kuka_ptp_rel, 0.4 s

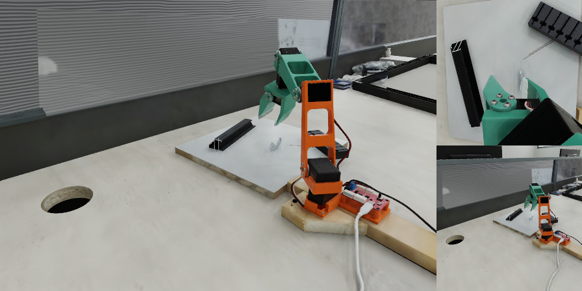R joints 72 12 -35 89 48, 203 83 93, 30 8 -95, -50 -83 -23, 29. Camera -400 54 298, 88 21 -42, 23 -97 -1

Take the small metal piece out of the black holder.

PTP_REL {A1 0.17, A2 -0.21, A3 0.17, A4 0.15, A5 0.26}
GRIP(29.8)
